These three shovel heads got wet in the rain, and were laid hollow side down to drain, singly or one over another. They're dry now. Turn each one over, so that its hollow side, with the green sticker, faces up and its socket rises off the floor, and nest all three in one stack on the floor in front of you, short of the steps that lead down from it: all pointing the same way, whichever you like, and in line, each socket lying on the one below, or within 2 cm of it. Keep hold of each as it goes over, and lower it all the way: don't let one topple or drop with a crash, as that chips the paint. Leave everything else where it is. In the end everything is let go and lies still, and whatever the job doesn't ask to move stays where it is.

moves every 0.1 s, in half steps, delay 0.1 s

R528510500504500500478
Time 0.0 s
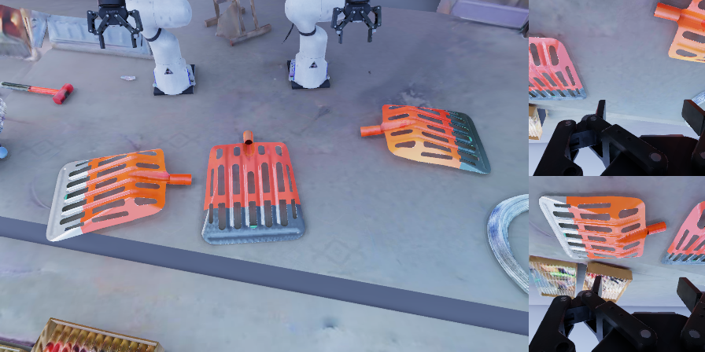C552 R394655491502586449600501505088e401616643 L575660505504589454600498505088e552616653

R556520501508500500478
R582530501512500500478
R598536501514500498494
R602538501514502498500
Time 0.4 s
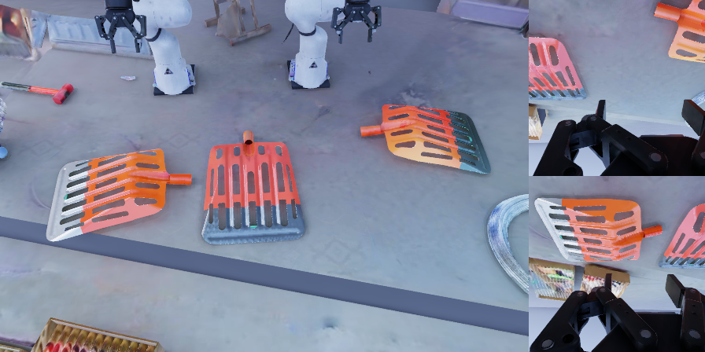C552 R402658491501588452600502506066e401614641 L575660505504589454600498505088e552616653

R600540503516502498500
R598540503516502498500
R598542503516502498500
R596540503516502496500
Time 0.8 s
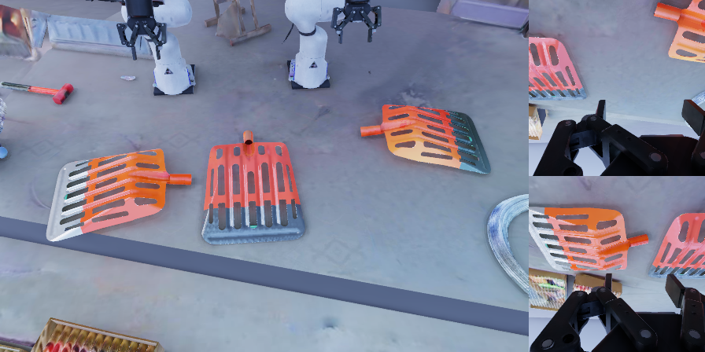C552 R416665491500591458600503507066e400611638 L575660505504589454600498505088e552616653

R596538501516502496500
R596536497514502496500
R598534495514502496500
R598538493514502496500
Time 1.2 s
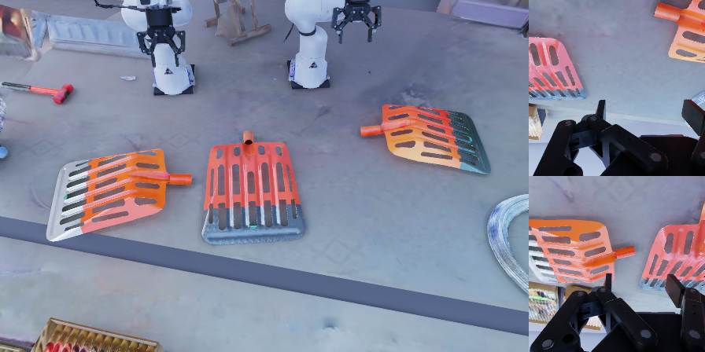C552 R429672492500593464600502507066e401606632 L575660505504589454600498505088e552616653

R598540491514502496500
R598542491514502496500
R598544491514502496500
R598548493514502496500
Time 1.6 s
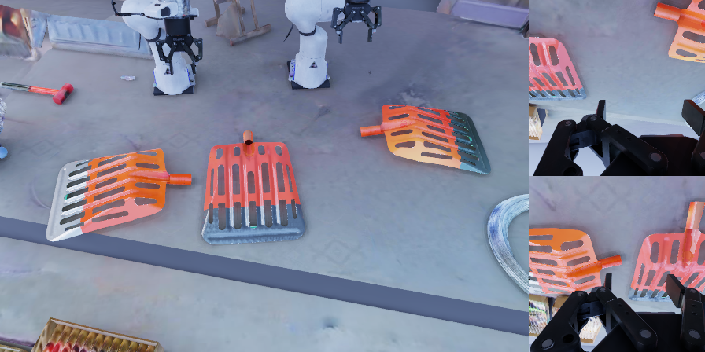C552 R442679492500596470600502507066e403600624 L575660505504589454600498505088e552616653

R596548493514502496500
R596552493516502496500
R596554493516502496500
R594554493516504496500
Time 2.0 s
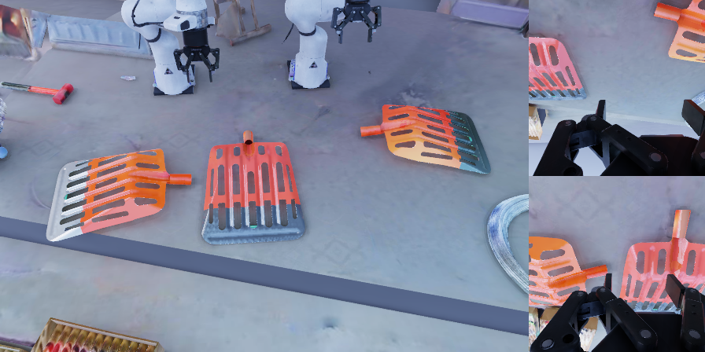C552 R453687492500597477600502507066e406595613 L575660505504589454600498505088e552616653

R594558495516504496500
R592562495516504496500
R588562495514502496500
R584566493514502496500
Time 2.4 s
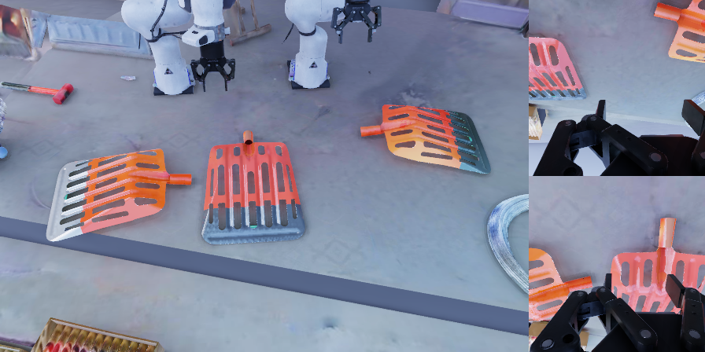C552 R465696493499599484600502507066e410591601 L575660505504589454600498505088e552616653

R578570493514502496500
R574570491514504498500
R568574489514504500500
R562578485514504500500
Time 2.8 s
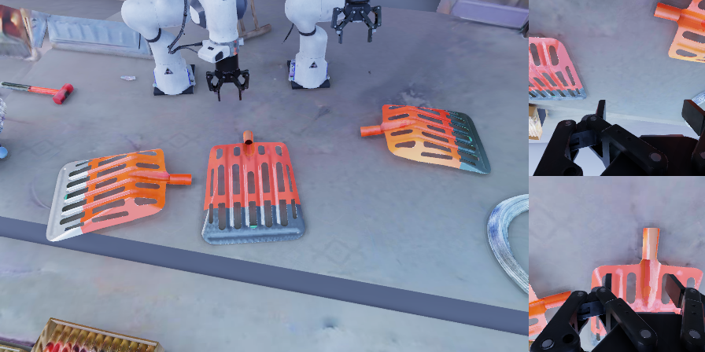C552 R476707494501600491600500507066e413589587 L575660505504589454600498505088e552616653

R556574485512502500500
R544556485510502500500
R536548484506502500500
R528540486504502500500
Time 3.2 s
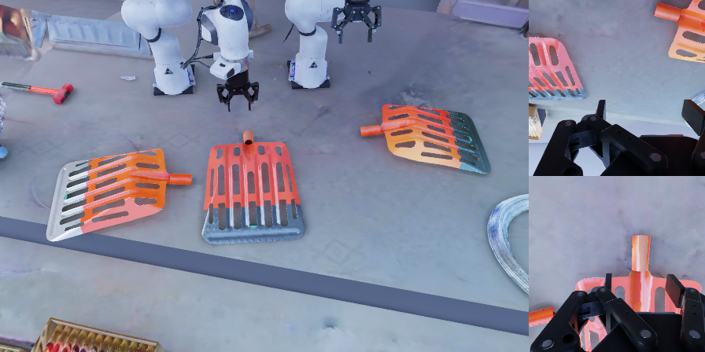C552 R482718494501600497600500507066e416590573 L575660505504589454600498505088e552616653

R524536488
R520532490
R518526492502502502500
R516522492
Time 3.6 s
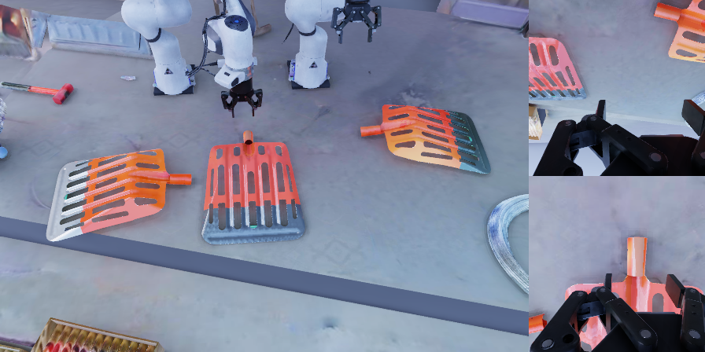C552 R485723493500600499600500507066e417591566 L575660505504589454600498505088e552616653

R516518490
R516516490
R516516492
R514516494500502500500
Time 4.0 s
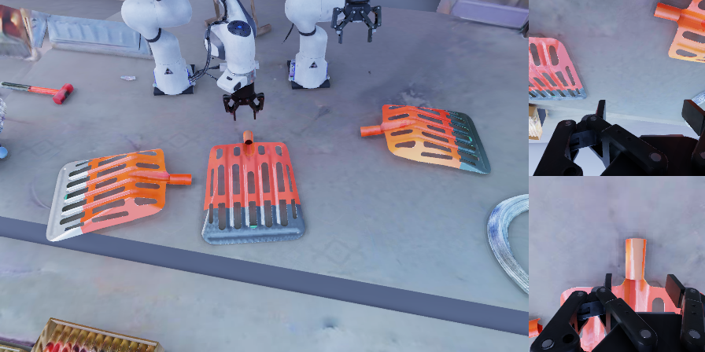C552 R486726493500600500600500507066e418592562 L575660505504589454600498505088e552616653

R512510494
R510506494
R510500492
R508498492
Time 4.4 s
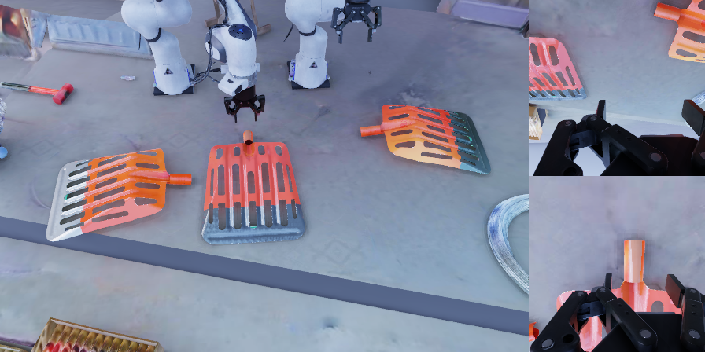C552 R486728493500600501600500507066e418593560 L575660505504589454600498505088e552616653

R506498492
R506498494
R506500496
R504500498
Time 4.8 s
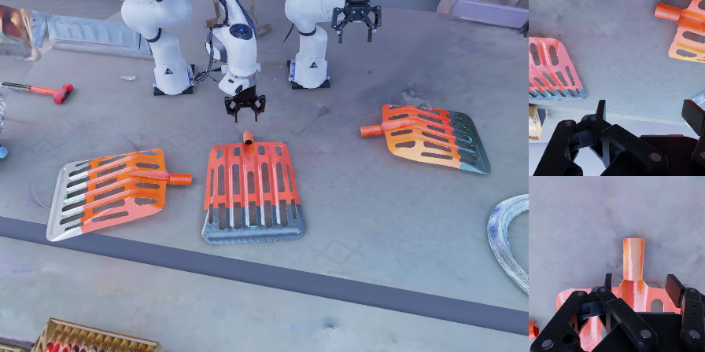C552 R487727492500600500600500506066e419593560 L575660505504589454600498505088e552616653

hold
hold
hold
hold
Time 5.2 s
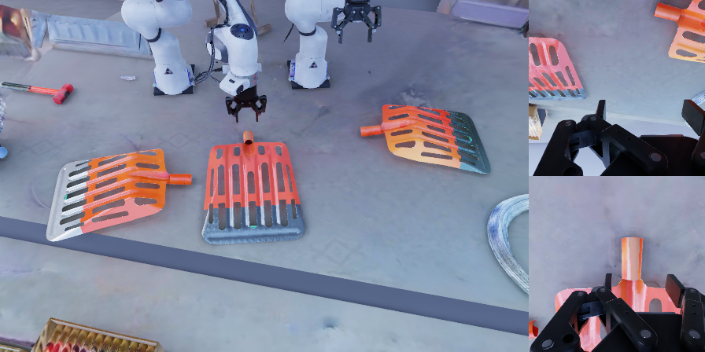C552 R487728492500600500600500506066e419593559 L575660505504589454600498505088e552616653

hold
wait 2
R502530502
R502560502500502500500
R502572504
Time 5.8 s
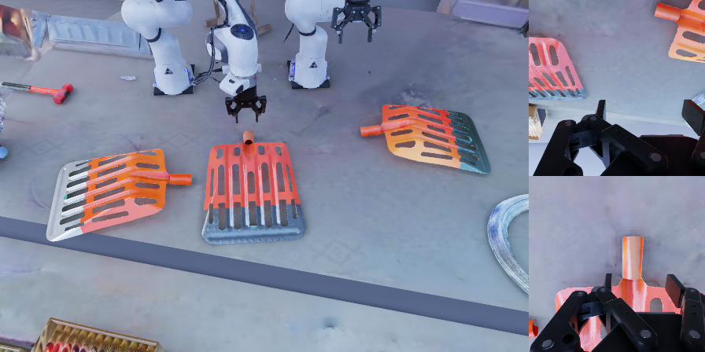C552 R488729492500600499600500506066e419594557 L575660505504589454600498505088e552616653

R500588508
R498590508
R498584506
R498558508
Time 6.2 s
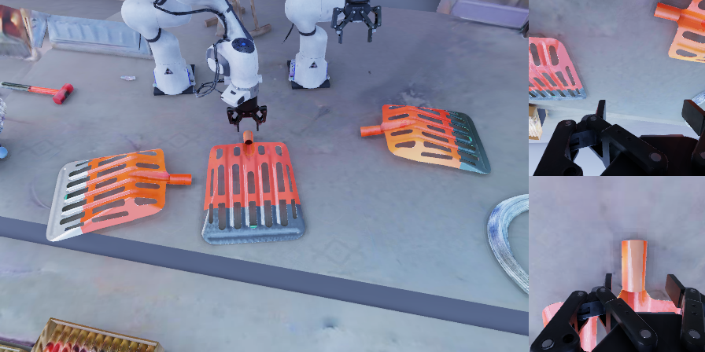C552 R488742492500600500600500505066e420598548 L575660505504589454600498505088e552616653

R500546506
R500536502
R500532500
R498530500
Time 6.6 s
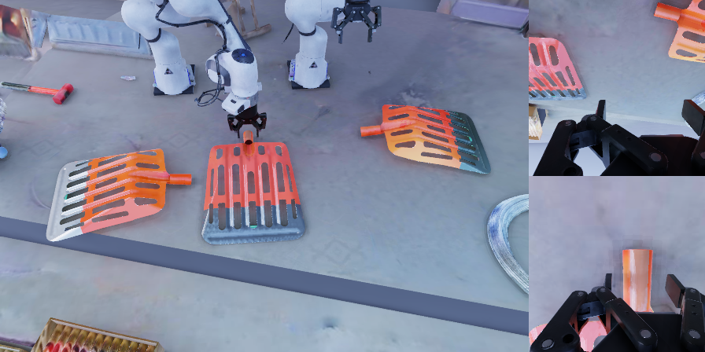C552 R488749493501600500600499505066e422601542 L575660505504589454600498505088e552616653

R498528500
R498526498
R498524498
R500522498
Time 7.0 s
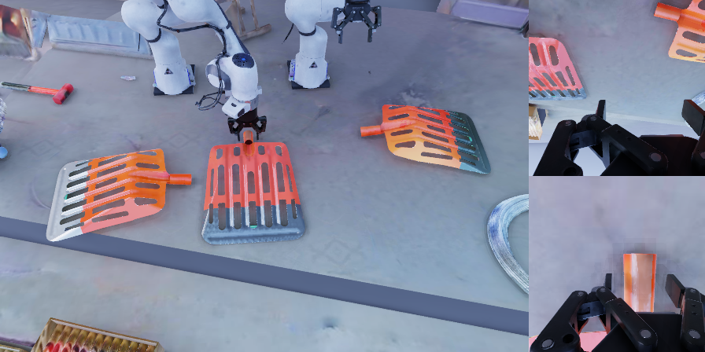C552 R488753493501600501600499505066e423603539 L575660505504589454600498505088e552616653

R500522498
R498516498
R498510500
R498506500
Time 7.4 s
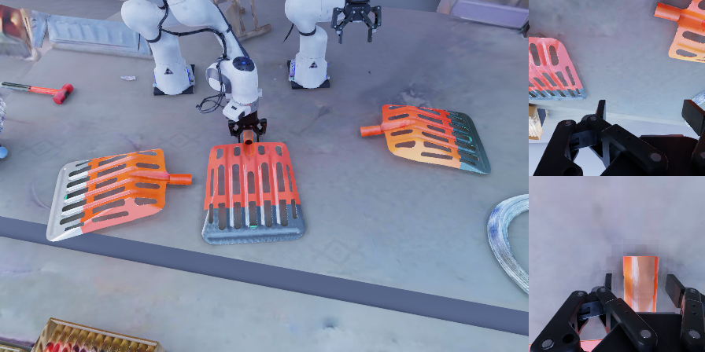C552 R488755493501600501600499505066e424604538 L575660505504589454600498505088e552616653

R498502498
hold
R496502498
R496500500
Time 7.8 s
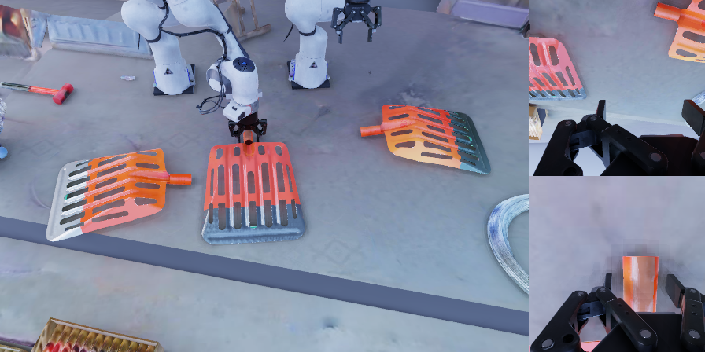C552 R488755493501600501600499505066e424604538 L575660505504589454600498505088e552616653

hold
hold
hold
hold
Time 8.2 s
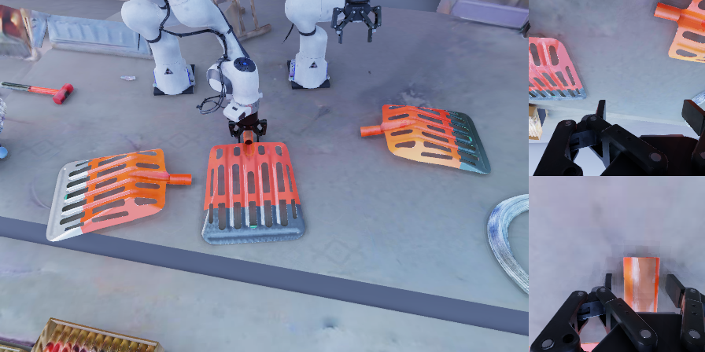C552 R488755493500600500600500505066e425604538 L575660505504589454600498505088e552616653

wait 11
R498500504
R498502504
R498502504
R498502504
R498502504500502500460 L528500508502492500500
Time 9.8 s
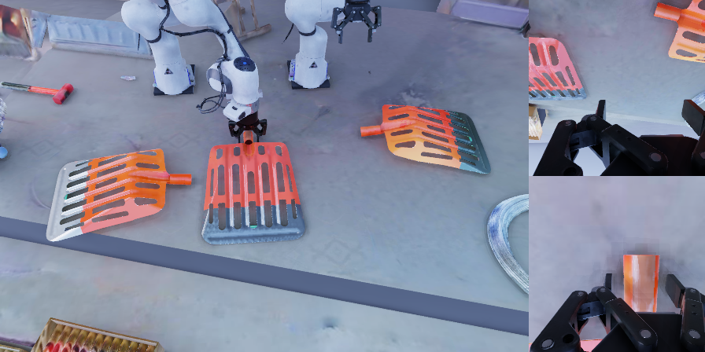C552 R488755492500600500600500505066e425604538 L575660505504589454600498505088e551616653

R498502504500502500460 L558500519502484500500
R498500502500502500460 L586500527504476500500
R498500502500500500460 L572500525504480500500
R500470508498500498466 L572498525504480498500
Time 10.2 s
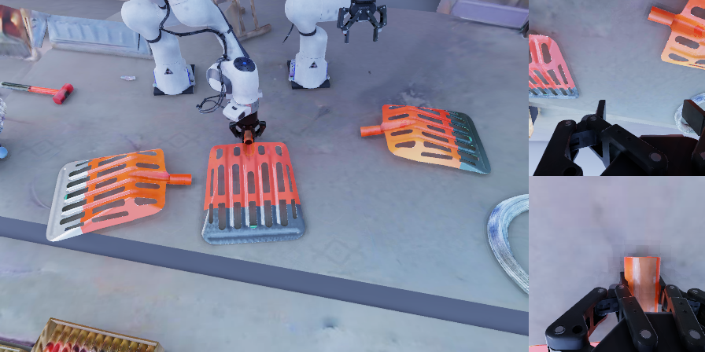C552 R488755493500600500600500505029e425604539 L583660508506589455599500513088e549616653

R498442516498500498471 L572494525504480498500
R498414526496500498471 L582494527504476498500
R498416524496500500471 L566494523504480498500
R496404524 L566494521504480498500
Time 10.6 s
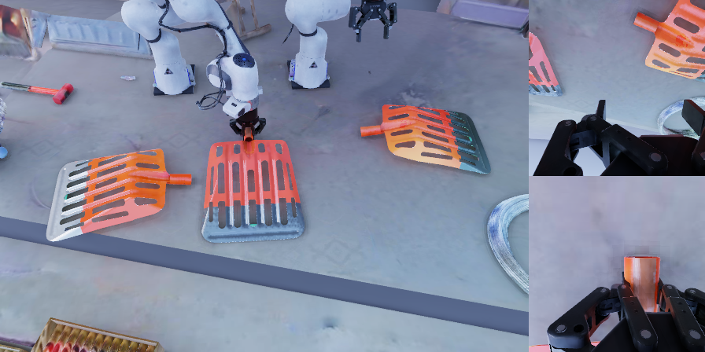C552 R488749495501600499600499504029e423601543 L592660511510589456597500522088e545616652

R494398522496498500490 L566494521504480498500
R494390522496498500490 L574494523506478498500
R494410514 L560494517504482498500
R496406512494498500490 L560496517504482498500
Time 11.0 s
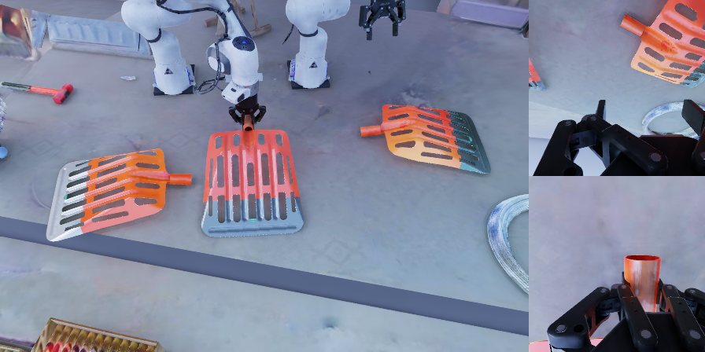C552 R488737498500600498600500503029e421595555 L601660514514589457595500530088e542615651

R498402512494498498490 L560496517504482498500
R500392510494498498490 L568496519504480498500
R500408506494496498490 L556494515502484496500
R500402504494496498490 L556494513502484496500
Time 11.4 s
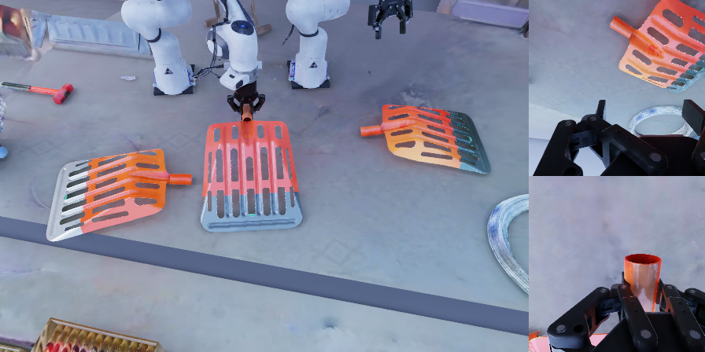C552 R487726499500600496600500503029e418591567 L608661517516590459593500537088e540613648

R502398502494496498490 L556494511502482496500
R506388502494496498490 L562494513502480496500
R510406502496498498490 L552494509502484496500
R514398498496498496490 L550494509502486496500
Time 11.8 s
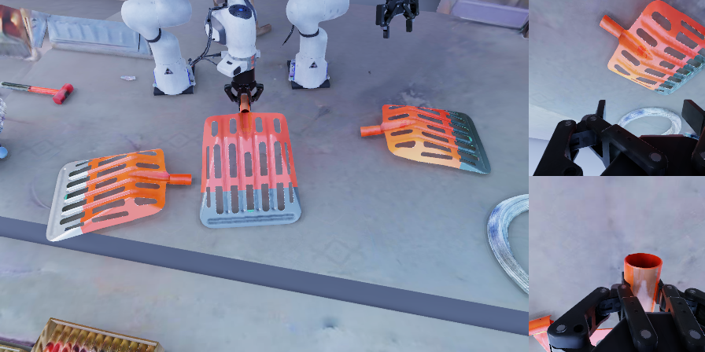C552 R485716499499600493600501503029e416589577 L614660519519590461590500544088e538612646

R518392494496496496490 L552494509500486496500
R522380490496496494490 L556494511500484496500
R522398490496496494490 L546494509500486496500
R522394486496496494490 L544494511500486496500
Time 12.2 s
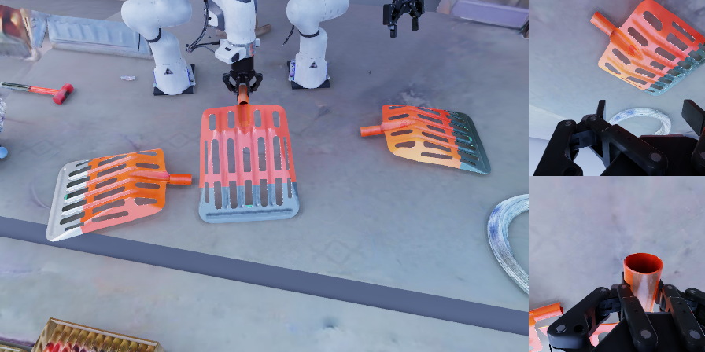C552 R485705498498600491600502502029e414589585 L620661520522590462588500548088e538610644

R524390482498494494490 L546494509500486496500
R524378478498494494490 L550494511500486496500
R524396482498494492490 L542494509502488496500
R526394476498494492490 L540494509502488496500
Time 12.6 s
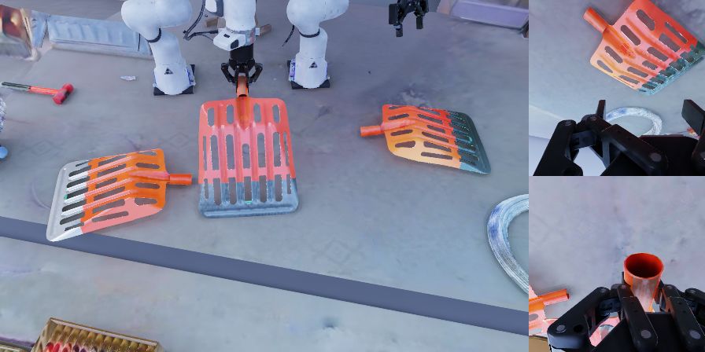C552 R484694496497599489600503502029e413589589 L624660522524590462585500552088e537609642

R524392472498494492490 L540494507502488496500
R524382466496494492490 L544494509500488496500
R524398470498494494490 L538494506500490496500
R522396462496494494490 L538494506500490496500
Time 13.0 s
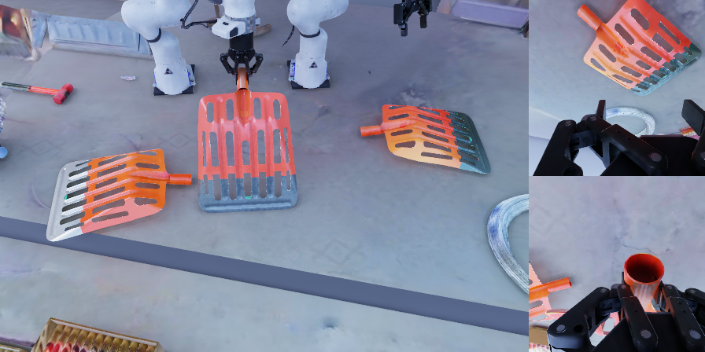C552 R485683492499599487600502502029e412589591 L628660523525590463583500556088e537607641

R521394452494494494490 L538494506502490496500
R519384440494494496490 L540494509502488496500
R515402448494494496490 L534494506502490496500
R515406438494494498490 L534494506500490496500
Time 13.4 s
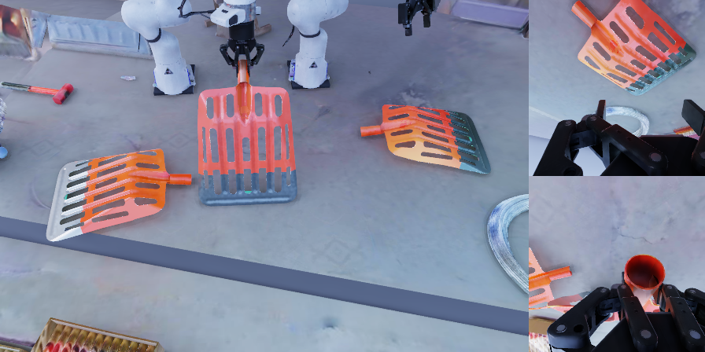C552 R486673488500599485600500502029e412589590 L632660524526590464581499558088e537606639

R515410428494494498490 L532494506500490496500
R517406414494492498490 L534494508500490496500
R519422424498492498490 L530494506500492496500
R519430414498492498490 L530494506502492496500
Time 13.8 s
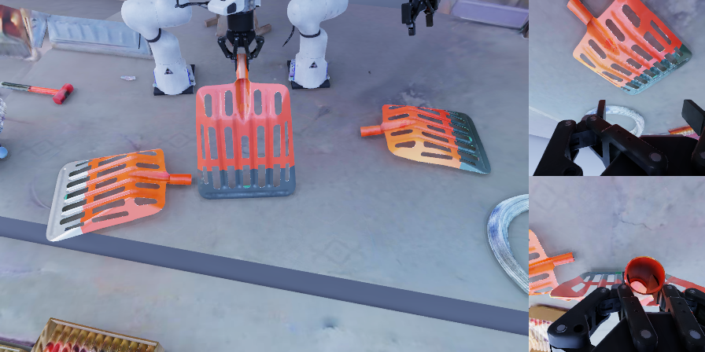C552 R486664481500598482600501502029e413589587 L634660525528589464579500561088e537605638

R521436404498494496490 L530494504502492496500
R521434390496494496490 L532494504502490496500
R519444406498494496490 L528494504502492496500
R519448402498494496490 L526494504500492496500
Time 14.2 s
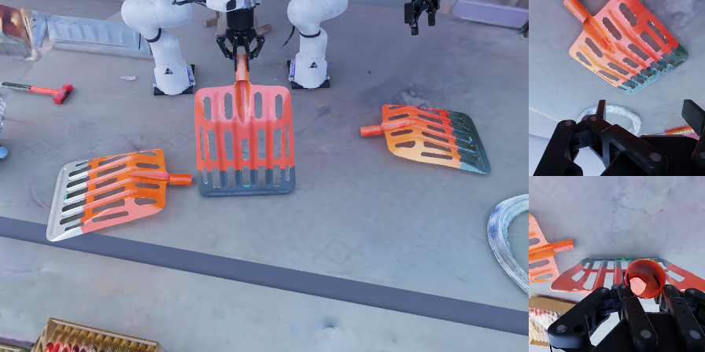C552 R487659471500598480600501502029e414589580 L636660526528589465578500562088e537604637

R519452394498494498490 L526494504500492496500
R520452384496494498490 L528494506500492496500
R519458402498494496490 L524494506502494496500
R519464396498494496490 L524494504502494496500
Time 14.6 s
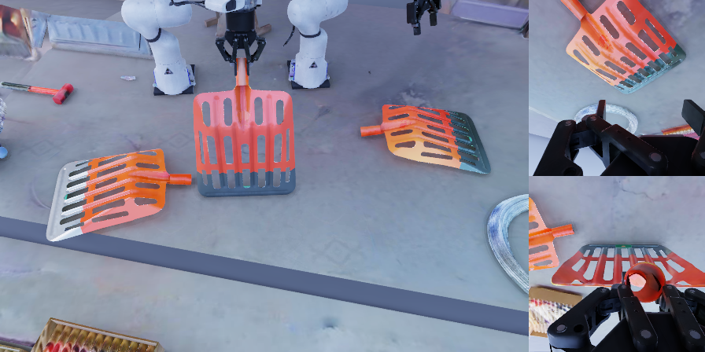C552 R487654460499598478600501502029e415590571 L638660526529589465577500564088e537604636

R519468392498494496490 L524494504502494496500
R522470380498494496490 L524494504502492496500
R519476400500494496490 L524494504500494496500
R521480394500494496490 L522494504500494496500
